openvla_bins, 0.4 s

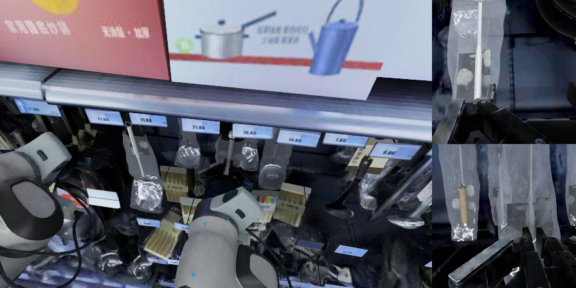R 32 47 631, 16 -52 84, -98 -15 10, 12. L -327 19 662, 16 -18 97, -98 -14 14, 84. Camera 1605, 0 -73 -69

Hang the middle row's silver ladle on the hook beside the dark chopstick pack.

141 132 129 129 128 128 1 129 128 128 128 128 128 244
